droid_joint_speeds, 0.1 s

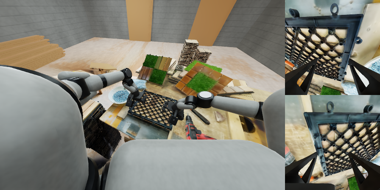R joints -32 71 -58 -129 -45 -15 -55, 376 -123 79, 10 23 -97, 42 87 25, 90. L joints -54 28 -60 -74 -82 -70 -19, 475 88 80, -9 -22 -97, 39 89 -23, 90. Torso joints 640. Base. Camera 68 62 597, 69 0 -72, 0 -100 0

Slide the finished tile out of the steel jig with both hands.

[0.00, 0.00, 0.00, 0.00, 0.00, 0.00, 0.00, 0.00, 0.00, 0.00, 0.00, 0.00, -0.01, 0.00, 0.01, 0.00, 0.000, -0.046, 0.020, 0.00]
